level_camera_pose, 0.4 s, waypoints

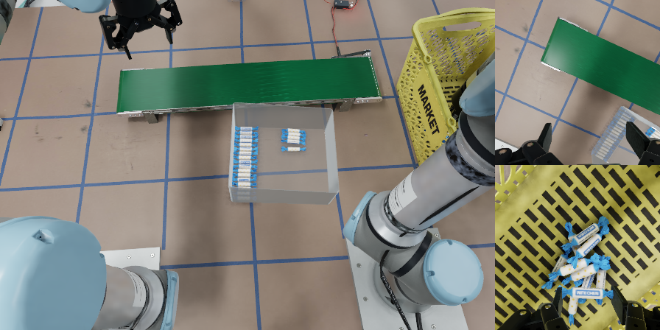R 561 855 489, -1 100 0, -63 -1 -78, 61. L -210 554 503, -5 100 -2, 88 5 48, 89. Camera 897, -1 92 39, 100 1 0
R640714372499600500437499422061 L447639376495600498588505548089

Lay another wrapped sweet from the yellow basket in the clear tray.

R636675373499600500437499422021
